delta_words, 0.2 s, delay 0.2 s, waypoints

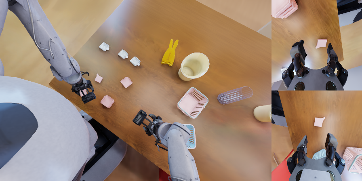R 76 746 14, -34 91 25, 58 0 81, 65. L -300 787 201, 3 99 -17, -86 -6 -50, 72. Camera 847, 1 97 25, 100 -1 0

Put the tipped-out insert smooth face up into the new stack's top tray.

R right 0 tipaway 0 open 1 L left 16 down 1 away 7 tipnear 3 cw 4 tipright 3 close 1
